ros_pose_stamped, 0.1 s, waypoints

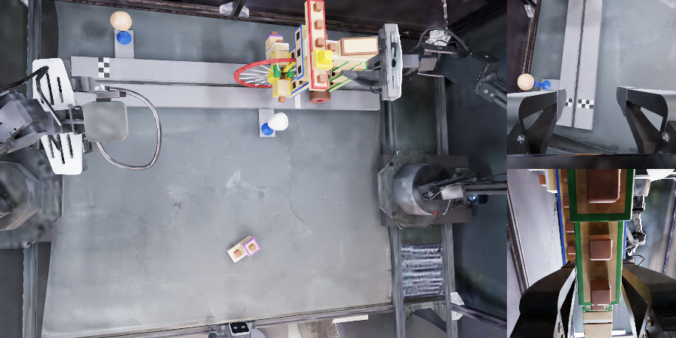R 259 -187 205, -3 98 -21, -100 -3 0, 31. L 131 270 248, 30 -50 -81, -95 -12 -28, 50. Camera -4 197 870, 7 -27 -96, -2 -96 27
right_pose: {position: {x: 0.2593, y: -0.1871, z: 0.2054}, orientation: {x: -0.559, y: 0.540, z: 0.452, w: 0.437}}
right_gripper: {position: 0.0308}
left_pose: {position: {x: 0.1308, y: 0.2701, z: 0.2480}, orientation: {x: 0.686, y: -0.660, z: 0.297, w: 0.079}}
left_gripper: {position: 0.0496}

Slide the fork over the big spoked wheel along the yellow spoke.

right_pose: {position: {x: 0.2598, y: -0.1835, z: 0.2044}, orientation: {x: -0.571, y: 0.547, z: 0.442, w: 0.424}}
right_gripper: {position: 0.0000}
left_pose: {position: {x: 0.1302, y: 0.2700, z: 0.2478}, orientation: {x: 0.686, y: -0.661, z: 0.295, w: 0.076}}
left_gripper: {position: 0.0505}
